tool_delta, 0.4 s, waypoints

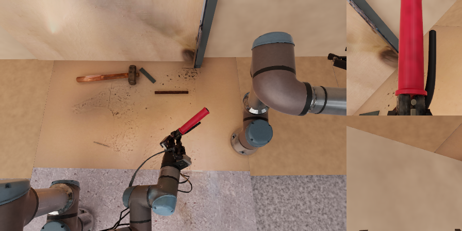R 667 697 500, -37 53 77, -91 -3 -42, 88. L 12 860 184, 13 48 87, 67 60 -43, 31. Camera 1103, 0 95 31, 100 0 0

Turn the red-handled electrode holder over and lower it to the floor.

R487564587465493474500 L501492492503504506469
